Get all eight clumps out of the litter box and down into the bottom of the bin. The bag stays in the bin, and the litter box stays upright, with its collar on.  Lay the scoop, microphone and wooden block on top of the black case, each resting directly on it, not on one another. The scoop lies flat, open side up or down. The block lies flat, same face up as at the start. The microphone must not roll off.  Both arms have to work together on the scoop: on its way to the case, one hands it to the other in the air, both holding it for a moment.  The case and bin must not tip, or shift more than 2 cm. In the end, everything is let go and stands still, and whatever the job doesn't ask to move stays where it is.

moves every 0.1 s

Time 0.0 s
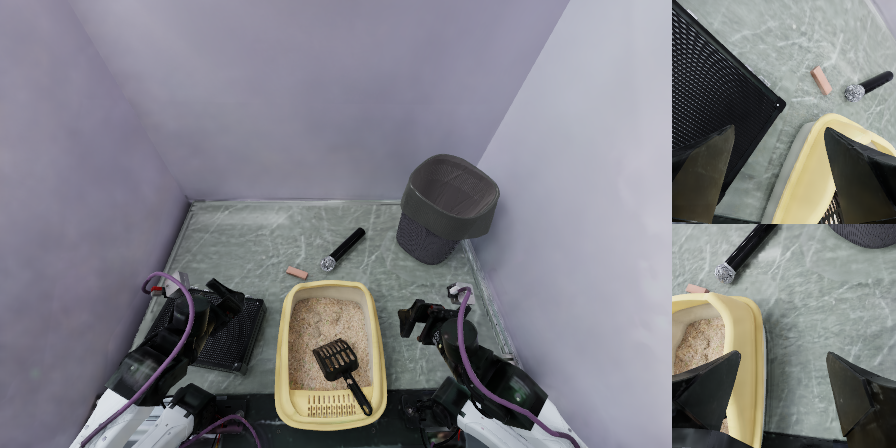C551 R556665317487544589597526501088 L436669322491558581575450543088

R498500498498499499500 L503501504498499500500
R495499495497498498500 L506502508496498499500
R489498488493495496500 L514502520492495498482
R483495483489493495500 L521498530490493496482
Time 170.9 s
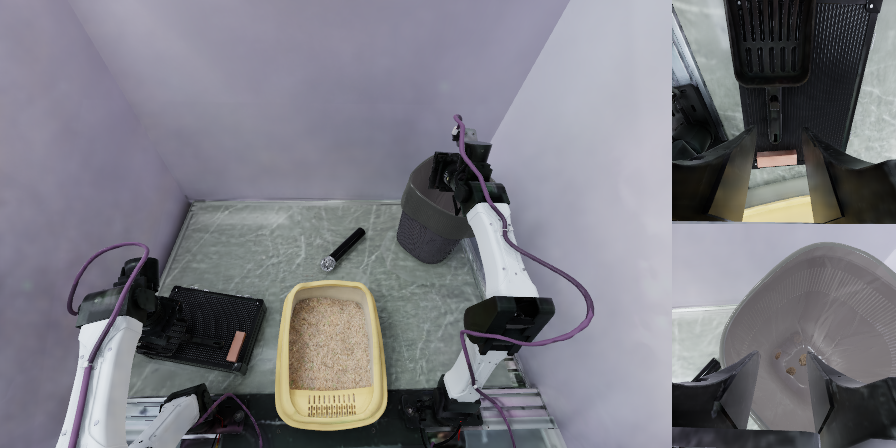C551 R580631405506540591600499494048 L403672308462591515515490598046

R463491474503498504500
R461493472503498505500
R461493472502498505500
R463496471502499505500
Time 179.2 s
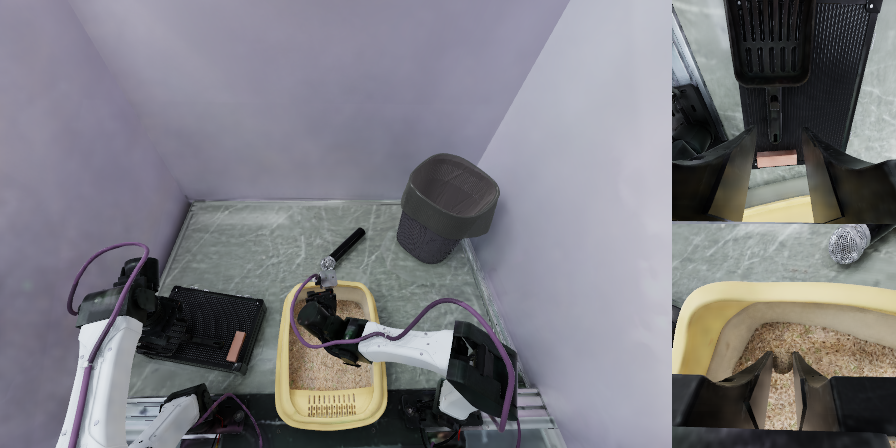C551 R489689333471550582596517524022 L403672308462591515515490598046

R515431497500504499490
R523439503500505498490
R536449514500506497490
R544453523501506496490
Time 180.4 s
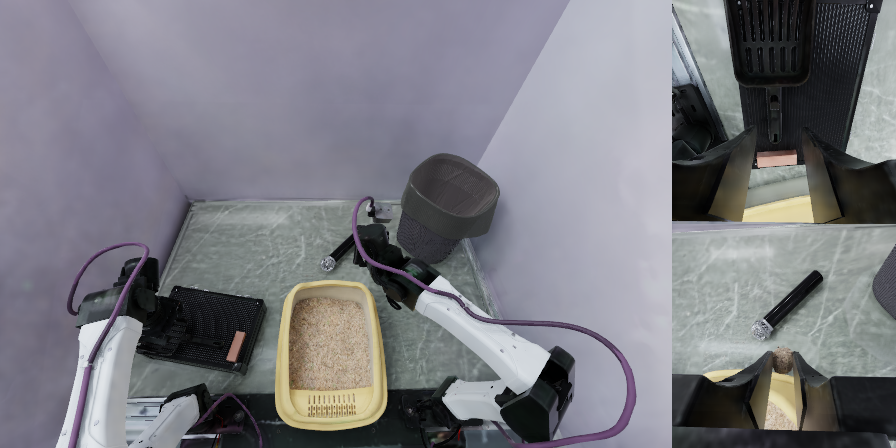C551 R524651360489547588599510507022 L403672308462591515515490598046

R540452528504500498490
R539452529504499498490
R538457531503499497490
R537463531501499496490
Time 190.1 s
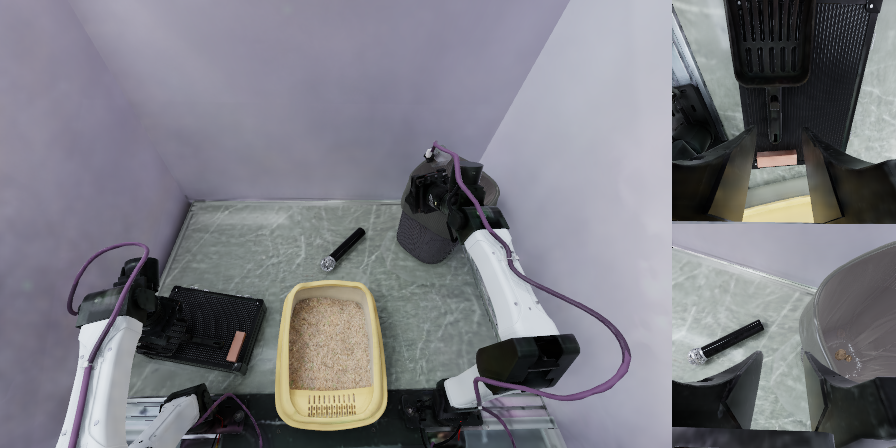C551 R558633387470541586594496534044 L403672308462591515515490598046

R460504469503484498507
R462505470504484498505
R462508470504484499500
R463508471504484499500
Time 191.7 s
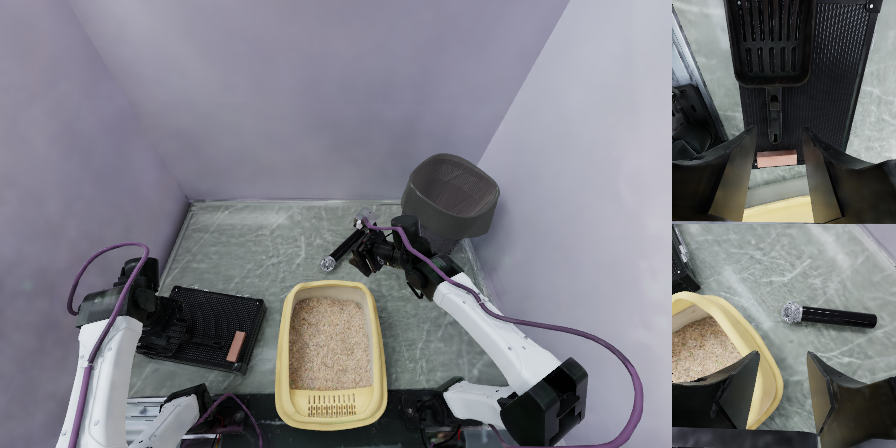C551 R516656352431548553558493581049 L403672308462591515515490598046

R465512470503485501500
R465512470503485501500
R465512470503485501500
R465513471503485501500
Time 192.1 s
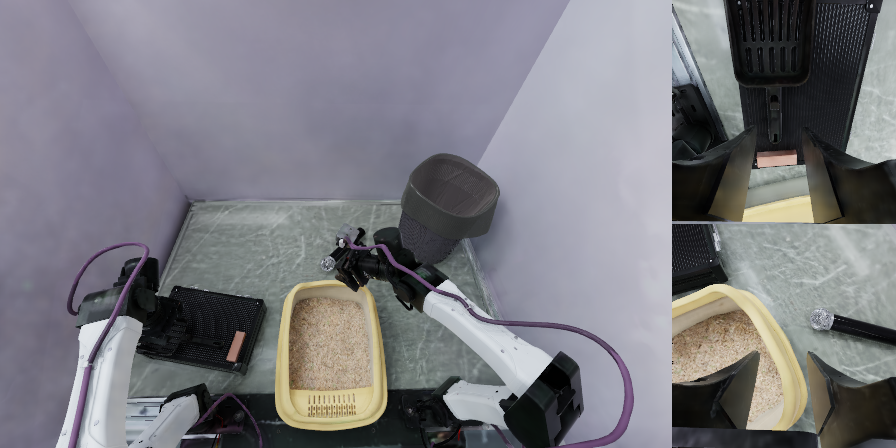C551 R506661343424549543545493589049 L403672308462591515515490598046

R464515471503484501500
R464517471502484501500
R463519471502483501500
R463525471501484500500
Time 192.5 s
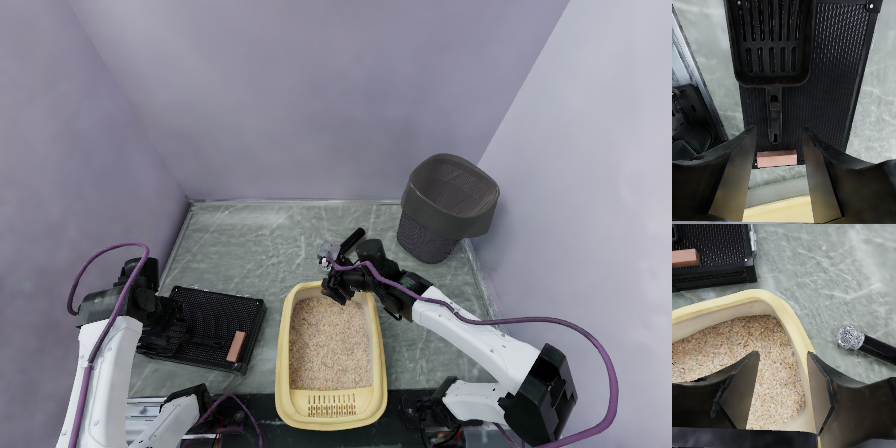C551 R495666334419549531531492595049 L403672308462591515515490598046

R464527473502484501500
R469525477502486501500
R473530482502489503500
R476534487503491504500
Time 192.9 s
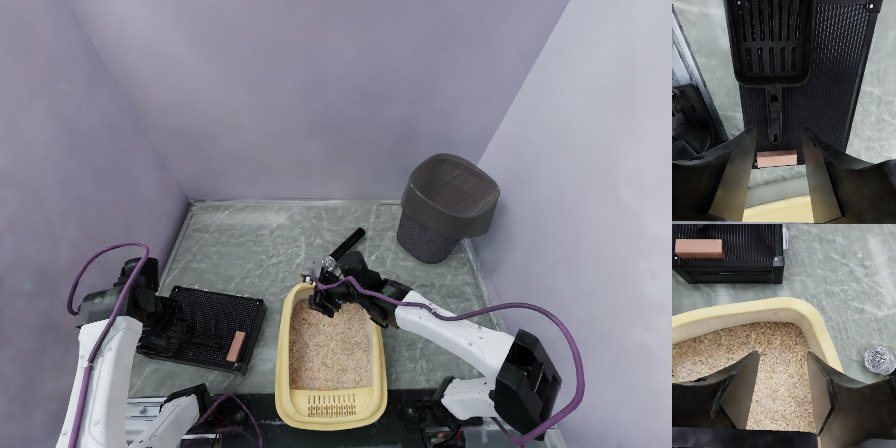C551 R487674328416550521519492598049 L403672308462591515515490598046

R480532490503492504500
R483535495503495504500
R485534499504497505500
R487533500504498505500
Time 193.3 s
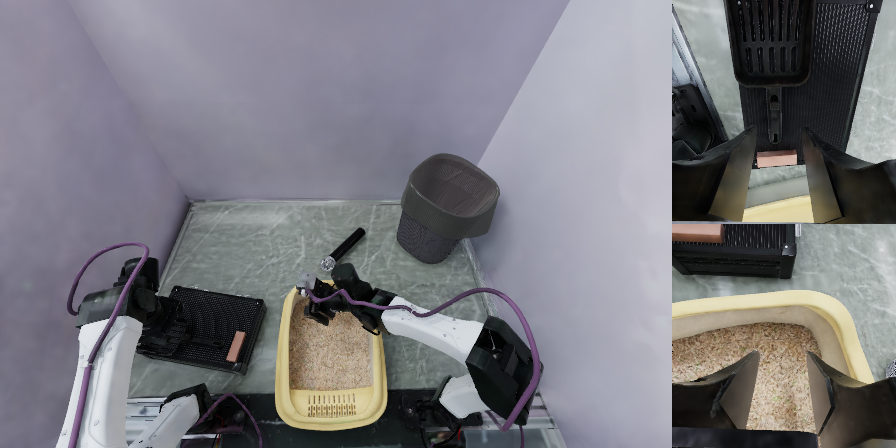C551 R483687327415550518516492598049 L403672308462591515515490598046

R487536500503498504500
R486532502503499504500
R486528502503500504500
R489517500503500504500
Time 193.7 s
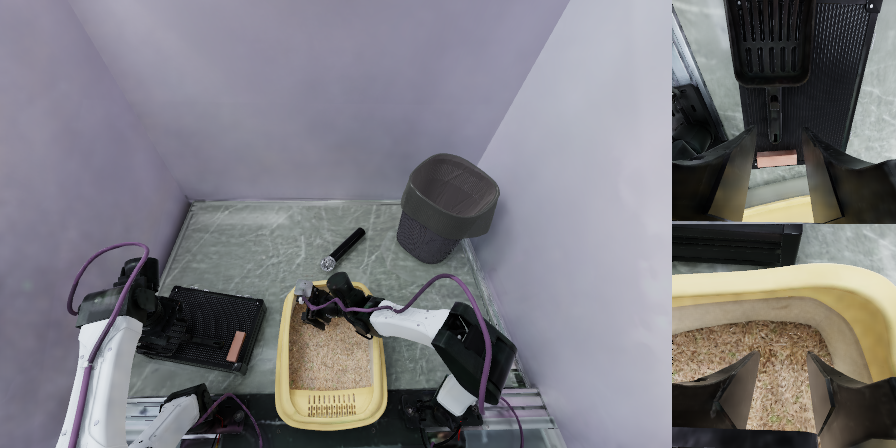C551 R481699328415550517515492599049 L403672308462591515515490598046

R491513500503500503500
R491510501502501503500
R492513501
R494516499
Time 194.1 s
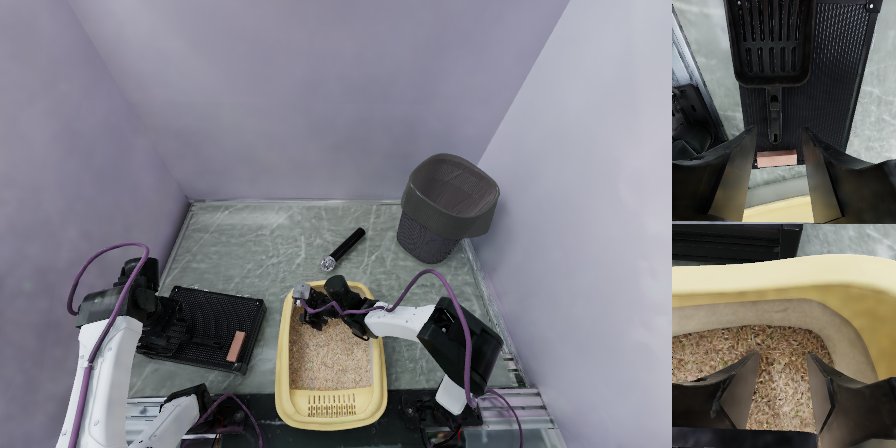C551 R479703329415549518515490598049 L403672308462591515515490598046

R495511498
R496508498500501501500
R498508497499502500500
R500510497
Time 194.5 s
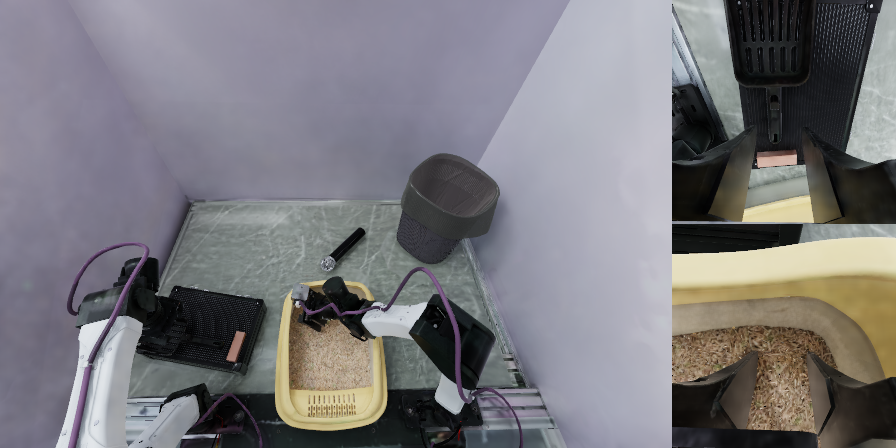C551 R478706329415549518515490598049 L403672308462591515515490598046

R500512497498502499500
R500509497498502499500
R500507497
R500503497
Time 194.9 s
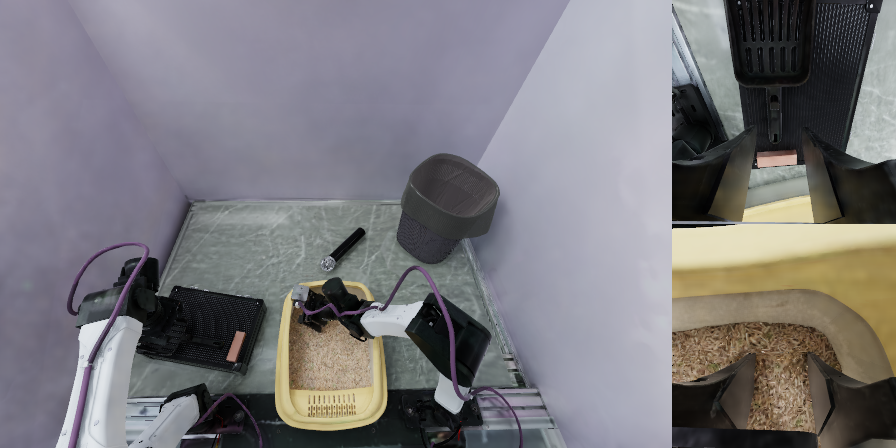C551 R478708330416551518516490598049 L403672308462591515515490598046

R499502496
R499502496
R499502496
R499502496
R499502496
R499502496
R500502497
R501502498
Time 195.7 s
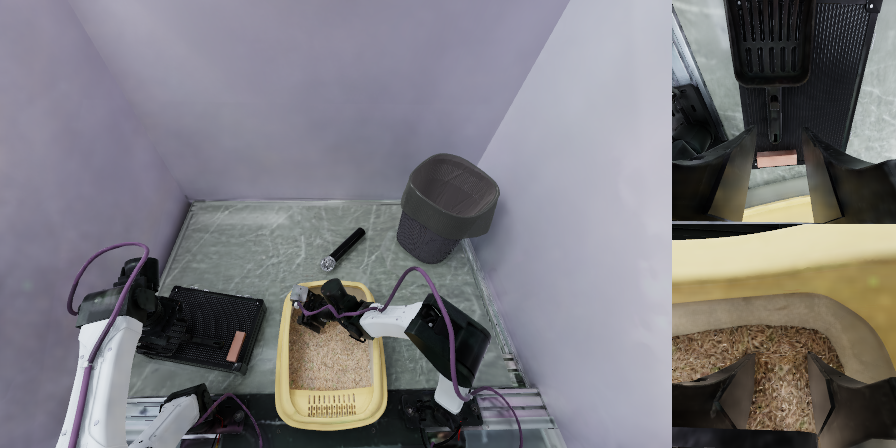C551 R478708329416550519516491598049 L403672308462591515515490598046

R502503499
R502503499
R502503499
R502503498
R502503499
R502503499
R501502499
R501502499
R501502499
R501502499
R501502499
R501502499
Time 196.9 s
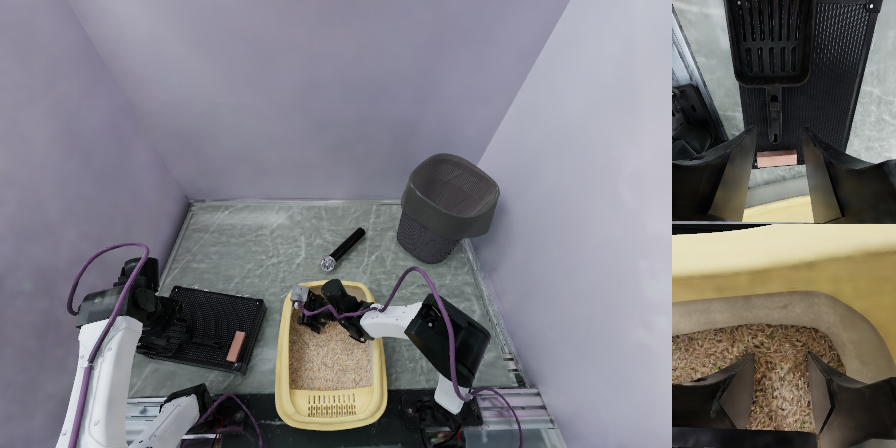C551 R478708329416550519517491598049 L403672308462591515515490598046

R501502499
hold
hold
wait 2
R500502500499500500495
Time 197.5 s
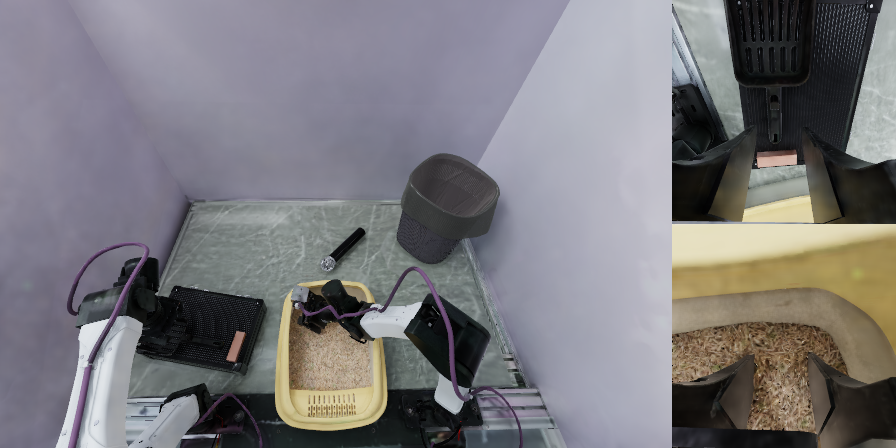C551 R478708329416551519517492598049 L403672308462591515515490598046

R501504500499500499495
R501504499499500499460
R501502500500500500460
R501501500500500500467
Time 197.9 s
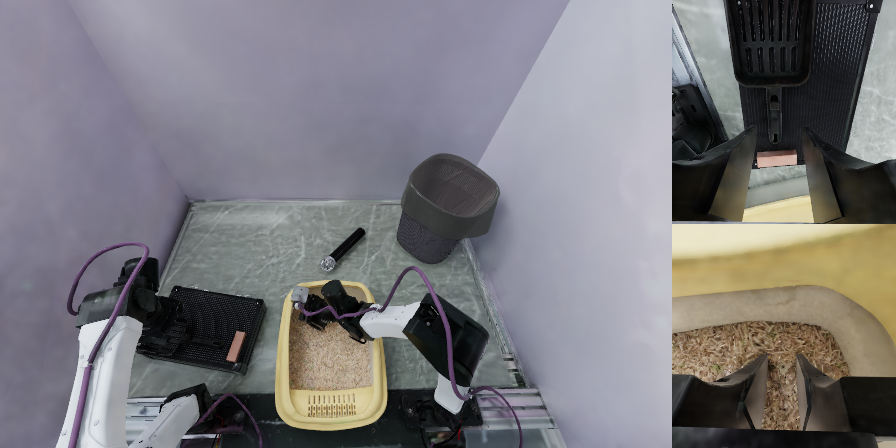C551 R478709329416551519517492598026 L403672308462591515515490598046

R500501500500500500475
R500501500499500499475
R501501500499500499475
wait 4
R502495499 L504500503501503500500
R505490498 L508499506501505500500
R509476497500500500490 L518499514501510501500
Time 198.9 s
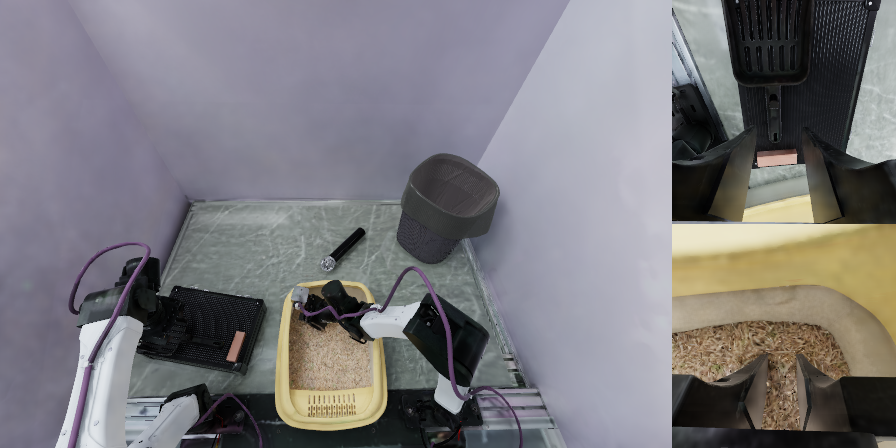C551 R479709328416551518517492598026 L404672309462591516517490598046

R514463495 L526499521502514502500
R512463497 L521499519502511502500
R511457496 L520497521503510502500
R511459497 L520495524504511503500
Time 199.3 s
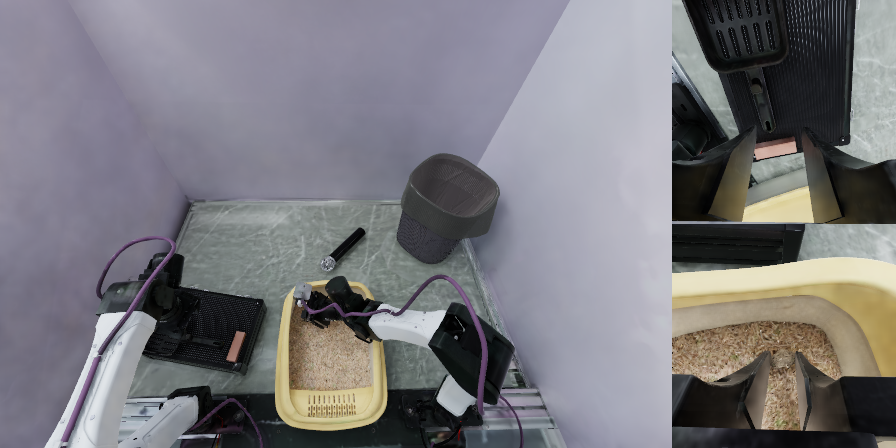C551 R481699326416551519517492598026 L412673313465592520532491594046

R512457496 L525494528505514503500
R510446499 L529492532506515503500
R508440501 L529491533507515503500
R508444501 L528491533507514503500
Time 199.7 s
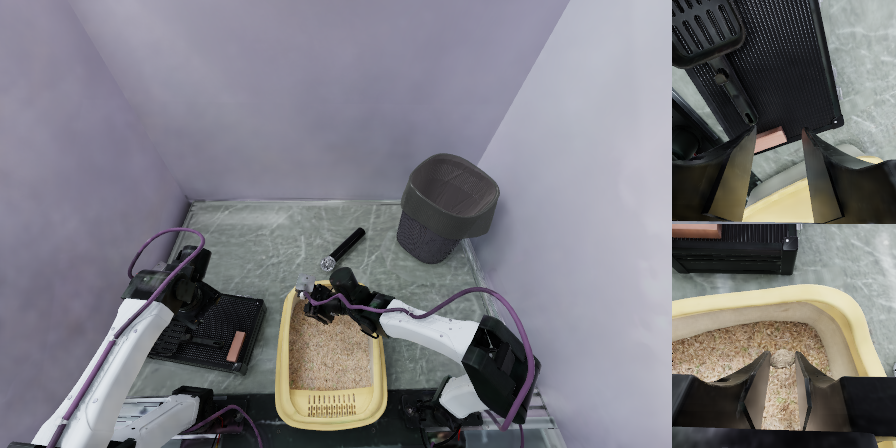C551 R483686327416551520518492598026 L422673320468591528549491587046

R514449504501501501490 L530491534507516503500
R519454506500503500490 L532491535507517503500
R521460507500504500490 L529491533506516503500
R524461513501506501490 L530491533506517503508
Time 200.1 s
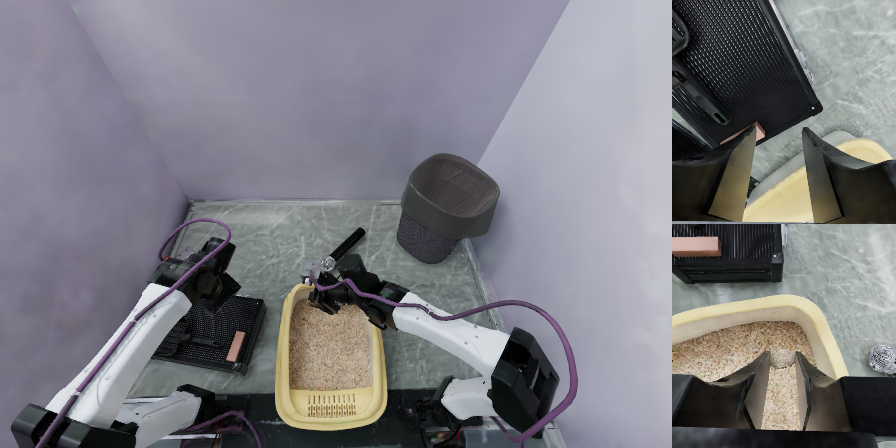C551 R488674329417551523522493597026 L432673328472590535563490577047

R528463518502509502490 L530491533506517503508
R530465521502510502490 L531491532506518503505
R532464524503511503490 L532493533506519502506
R531462525503512503490 L532496533506519502506
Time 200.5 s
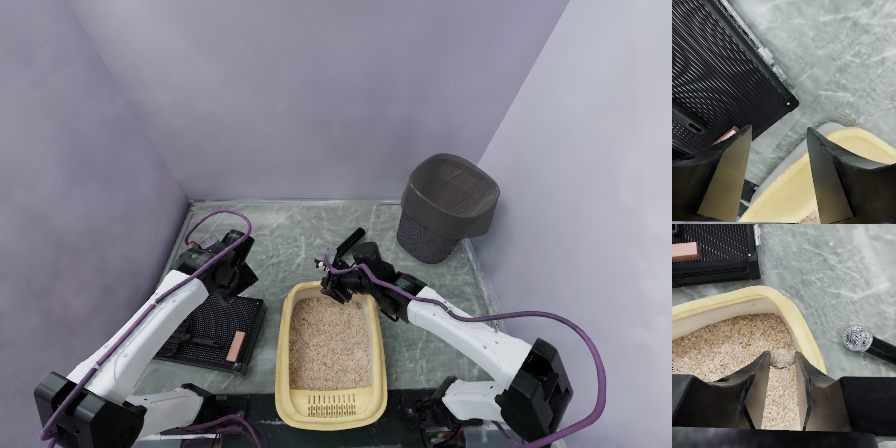C551 R496667336420550532532492594026 L441674335477589540575490565056

R532463525503513503490 L532497532506519502505
R533463526503514503490 L532499530506519501500
R534463526503514504490 L531499528506518501500
R534463526503514504490 L529500526506516500500
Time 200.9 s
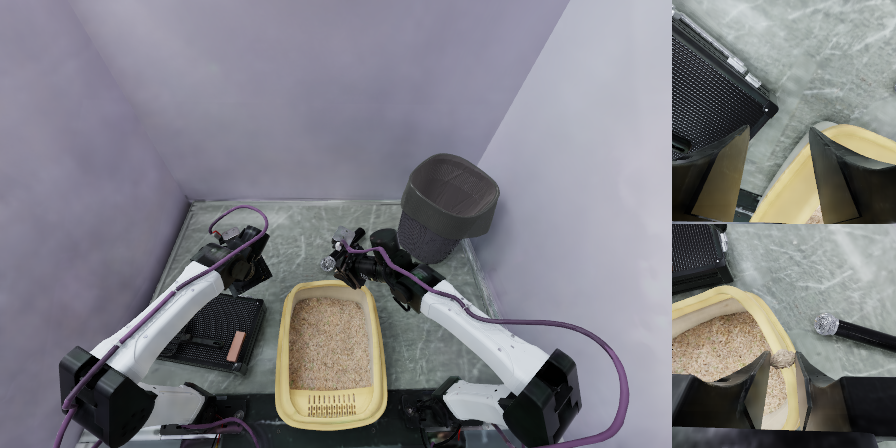C551 R506660344424549543545492589026 L448676342481587545585492552059

R534462526503514503490 L525498522506514499500
R533462525504514503490 L521498519505511498500
R533462524504514503490 L517496516505509498500
R534464525503514503490 L514496512504507498500
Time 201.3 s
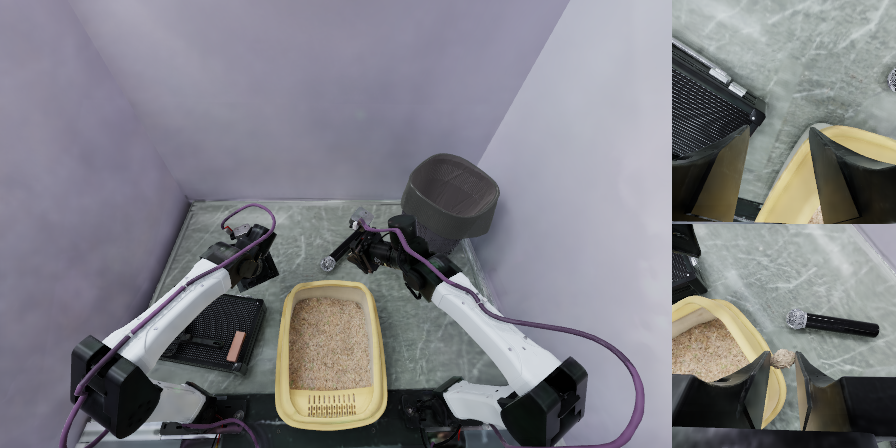C551 R515653353430546554558492581026 L451678345484586548589491545059

R535464525503514503490 L512495510504506498500
R534464525503514503490 L511495508503504498500
R534468525503514502490 L510495506503504498500
R534472526502514502490 L509495506502503498500
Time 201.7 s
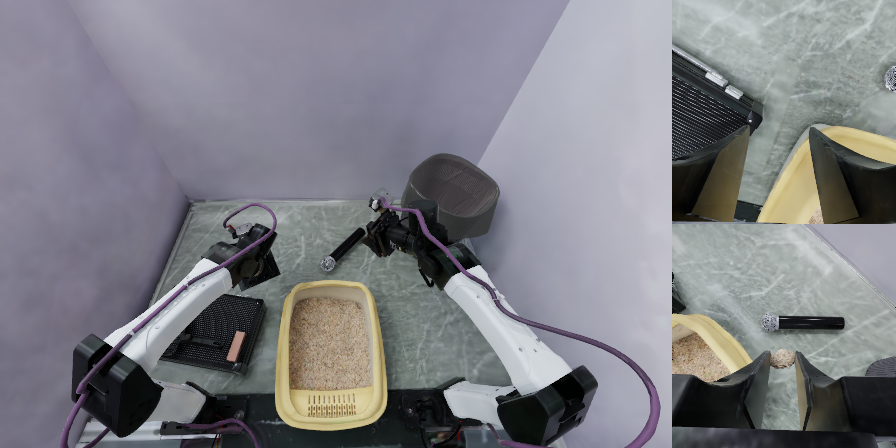C551 R525643361437543565569491572026 L452678346485586549590491543059

R534474526501514502490 L509495506502503498500
R534473527501514502490 L509495505502503498500
R534472526501514502490 L509495505502503498500
R534471526502514502490 L508494505503503498500
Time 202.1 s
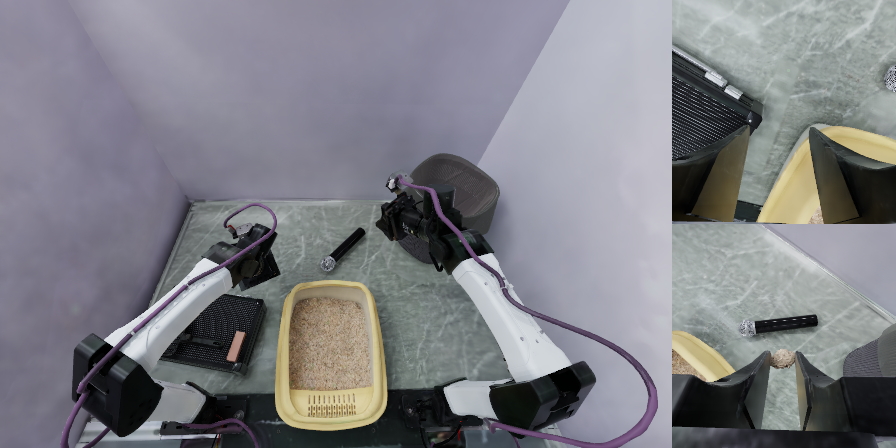C551 R535636370446541573578492562026 L452678346485586549590491543059

R535472525501515502490 L508495506503503498500
R535472525501515502490 L508494506503503498500
R535473525501515502490 L508495505502503498500
R536474525501515502490 L508495505502502498500
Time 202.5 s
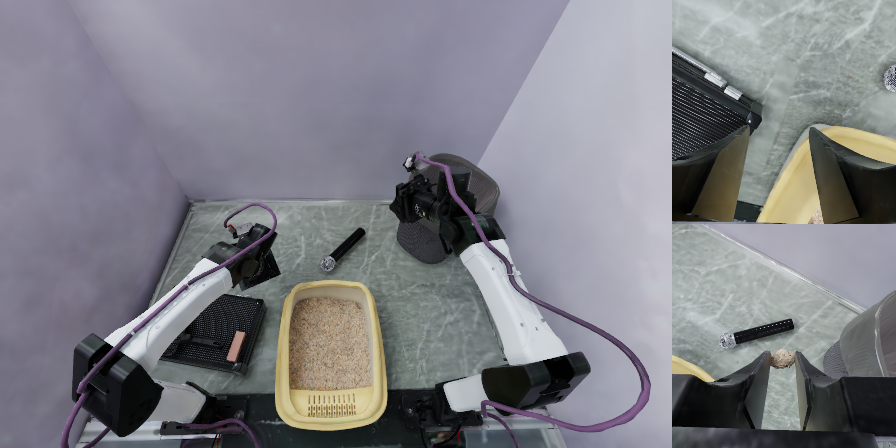C551 R545629378456539581586493550026 L452678346485586549590491543059

R537476525501515502490 L508495505502502498500
R537478524501515502490 L508495505502502498500
R538482525502515502490 L508495505502502498500
R540485526502515502490 L508495505502502498500
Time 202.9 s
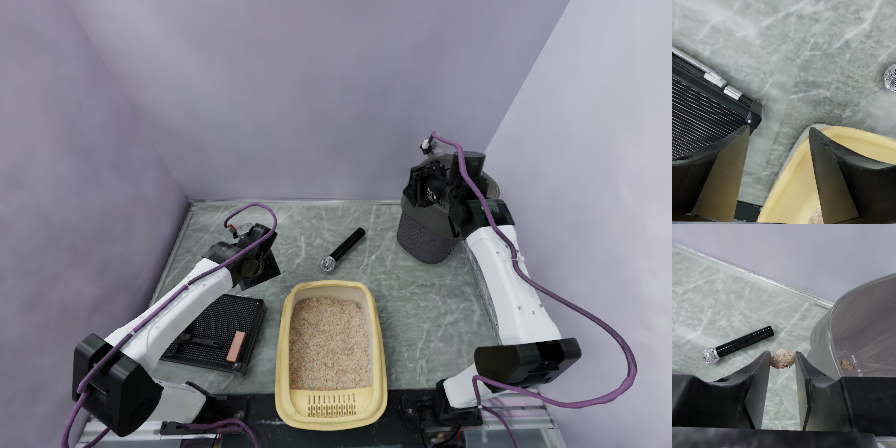C551 R555624387467538586592495538026 L452678346486586549590491542059

R539487526502515501490 L508495505502502498500
R540488528502515501490 L506495504502502499500
R540490528502514501490 L504497503
R540491527502514502490 L501499501
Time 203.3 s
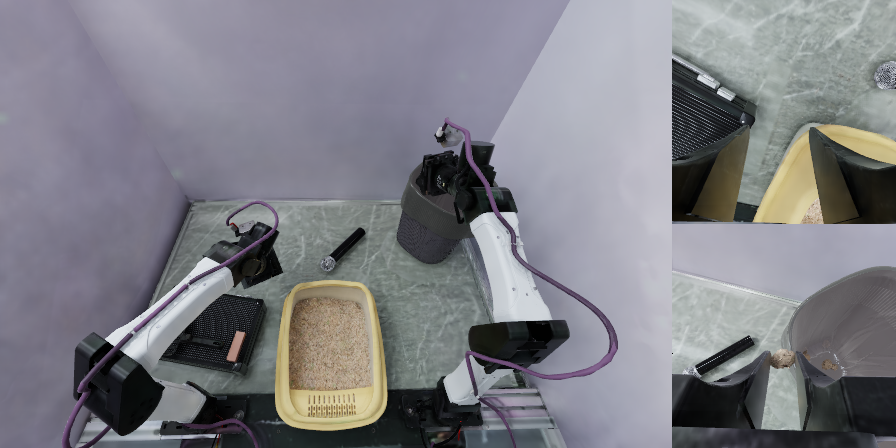C551 R565623397478537590597496525026 L454677347488585550591489541059

R542493527502515502490
R542495527503515502490
R540495526503515502490
R541498527503515501490
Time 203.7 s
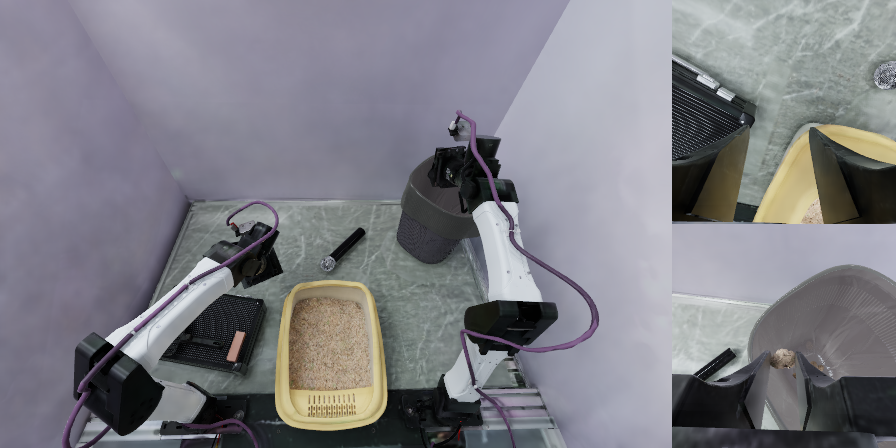C551 R576625406490538592599498512026 L454677347488585551591489541059

R541498528504516501490
R540499525504515501490
R537508522502515501490
R535513521500514501490
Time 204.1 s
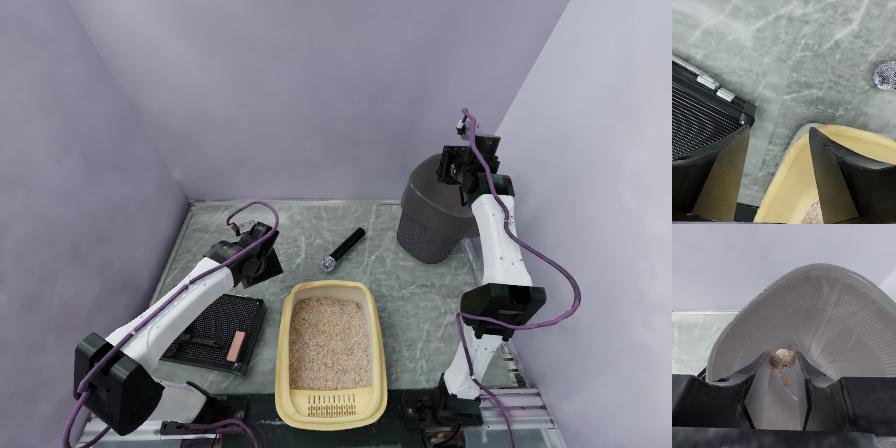C551 R586631413501540592600499499026 L454677347488585551591489540059

R529510517501511501490
R523515512498509501490
R518523505495507501490
R514523503494505500490
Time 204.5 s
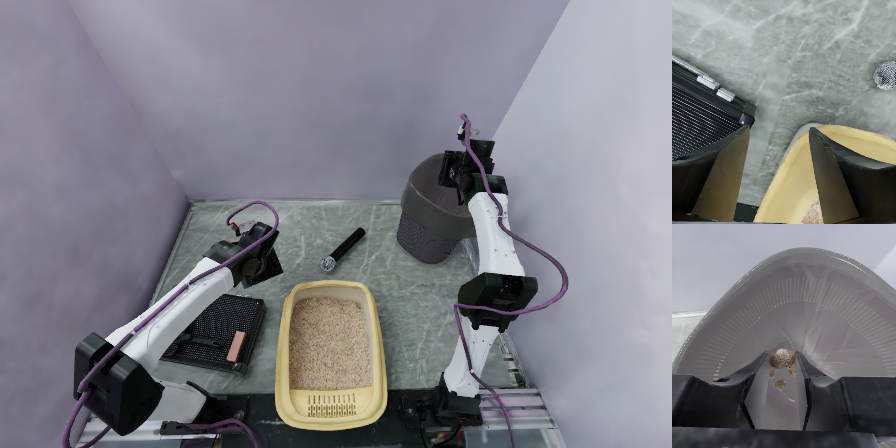C551 R591640417507545589600501492026 L454676347488585551591489540059

R512530501491504500490
R512538499488503501490
R511540498487503501490
R510527497491503501490
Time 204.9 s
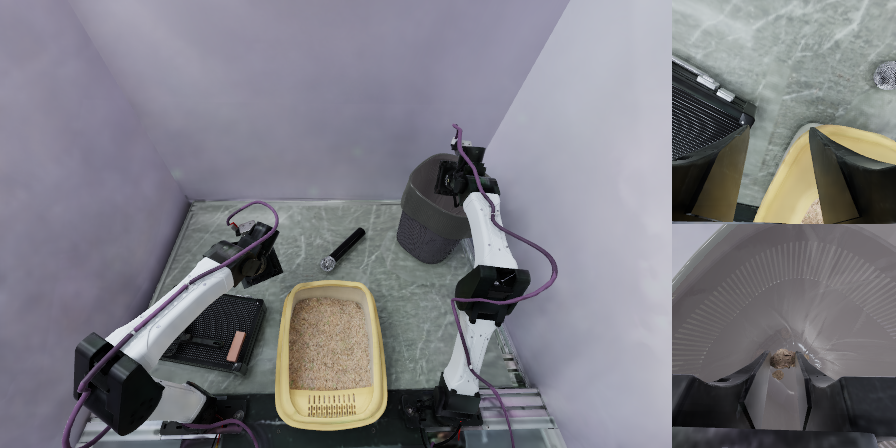C551 R592653418508556582600501490026 L454676347488585551591489540059

R509518496493503500490
R509510497496502500490
R509509498496502500490
R509511499496502500490
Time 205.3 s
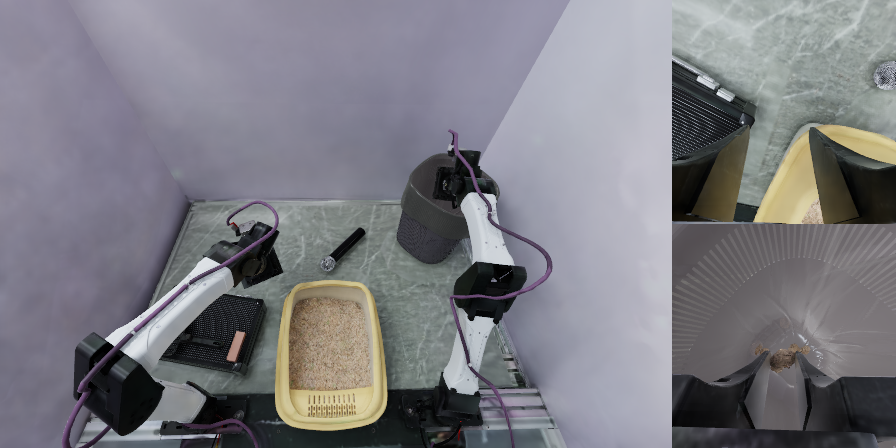C551 R593659417508562578599501490026 L454676347488585551591489540059

R508510499496502500490
R508506498497502499490
R507502499
R508500499499502499490
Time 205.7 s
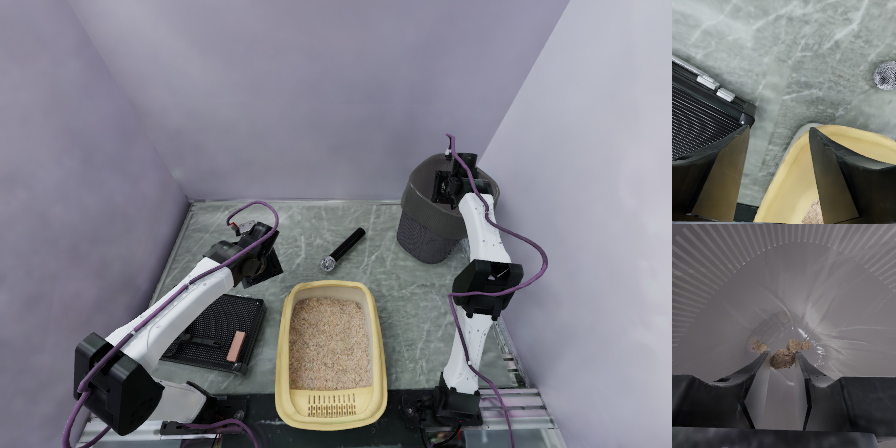C551 R593664417508565575599501489026 L454676347488585551591489540059

R508501500
R508503500498502499490
R508502500499502499518
R508499499499502499518
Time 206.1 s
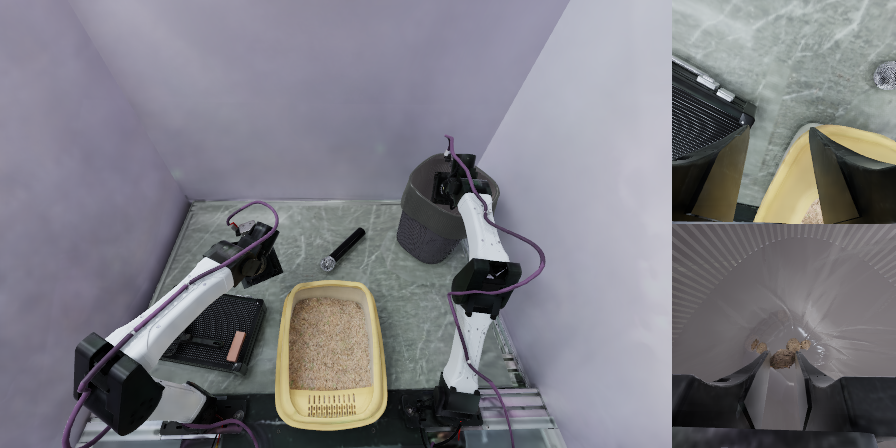C551 R593666417508567574599501489034 L454676347488585551591489540059

R507496499500502499517
R507494499
R507494500
R507494500
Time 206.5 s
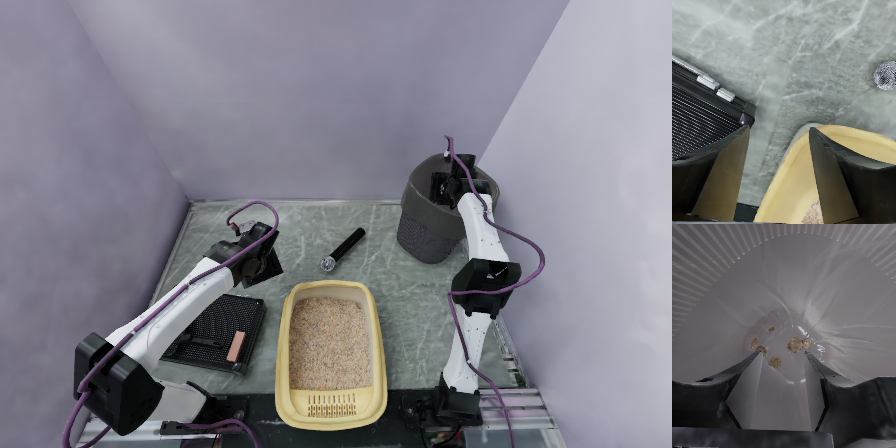C551 R593666417508567573599500489043 L454676347488585551591489540059

R507494500
R507494500
R507494500
R507495500
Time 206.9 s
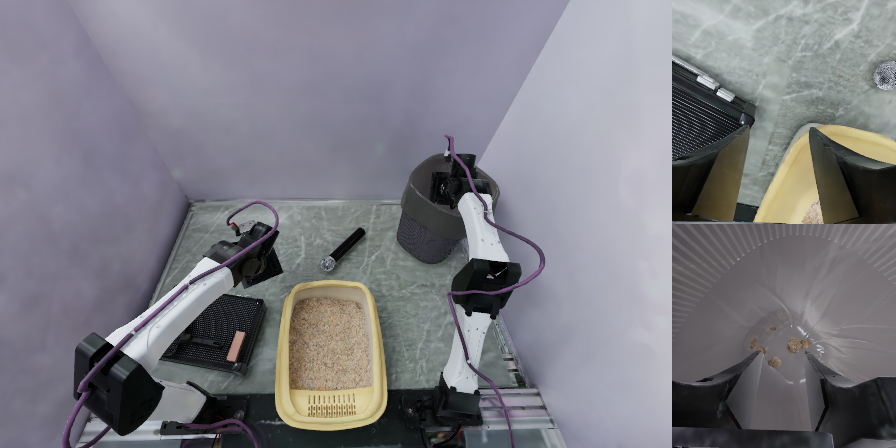C551 R593666417508567574599500489043 L454676347488585551591489540059

R506496500
R506496500
R506496500
R506496500
R506496500
R505496500
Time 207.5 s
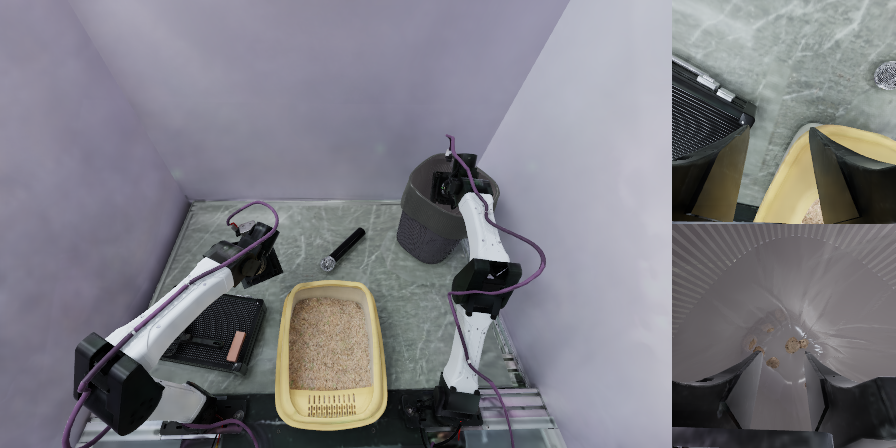C551 R595665417509567574599500488043 L454677347488585551591489540059

R503497500
hold
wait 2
R499496500501499500500 L504501503501502500500
R499491500503499500500 L507502506501504500500
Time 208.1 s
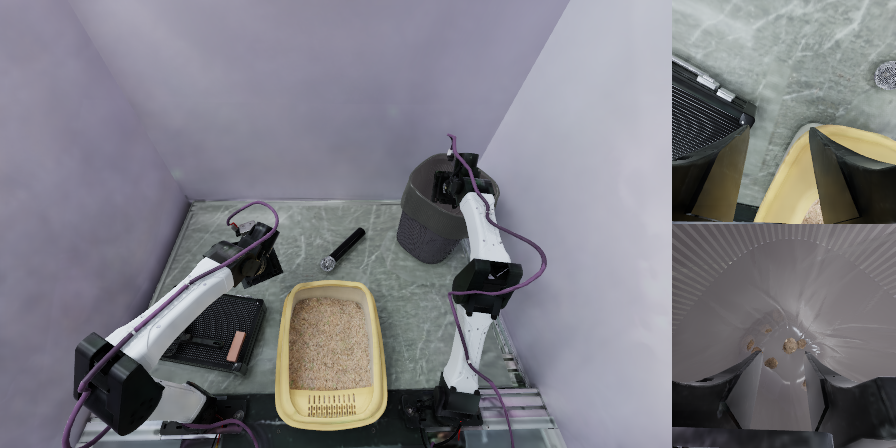C551 R595665417510567574599500487043 L454677347488585551591489540059

R498478501507499500500 L517506514501510501500
R497465501510499499500 L527509520501515501500
R496450501515499498500 L536512526501520502500
R496437500518499498500 L542509531502522501500
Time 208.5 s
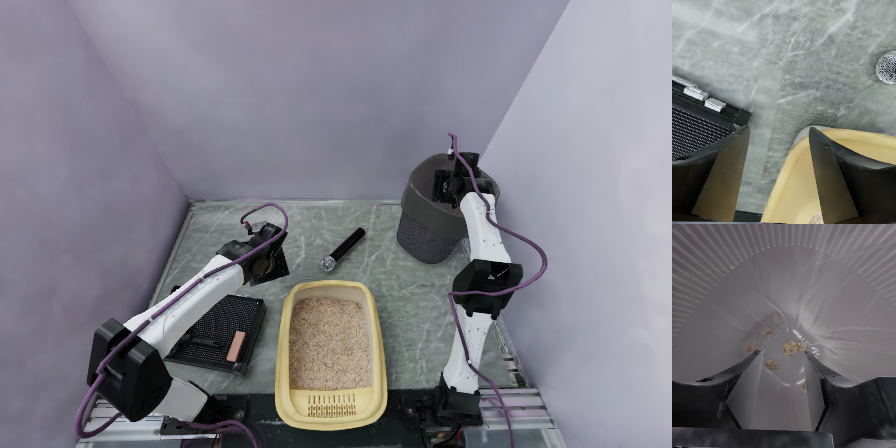C551 R595662417510564576599500487043 L459682351491586550595493529059

R497432500520499498500 L541500532504521499500
R497427500521499498500 L542495534506521498500
R496429500521499498500 L543495534506522498500
R496439500518499498500 L541496531505521498500
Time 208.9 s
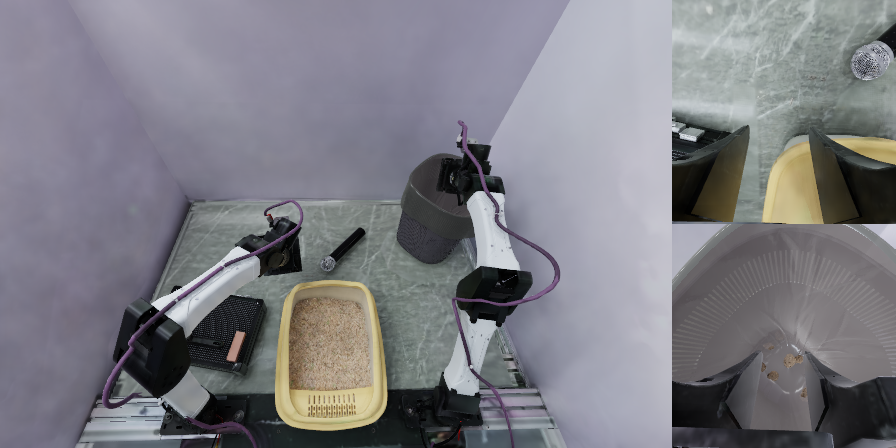C551 R595647417511552584599500487043 L469684358499585553599494511059

R495442500518499498500 L543499532504522498500
R495442500517498498500 L544501532504523499500
R494444499516498498500 L541500530504521498500
R494447498515498498500 L543503530504522498500
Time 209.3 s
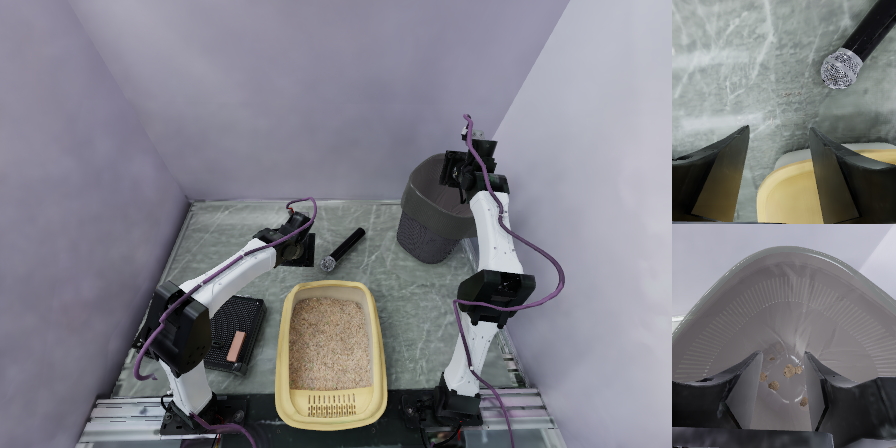C551 R596640418512545588599500487043 L478688366508585553600496492059

R494451497514498498500 L544504530504523498500
R493455496513498499500 L542502529504522498500
R493459496512498499500 L544504529505523498500
R493462496510498499500 L545505528504524499500
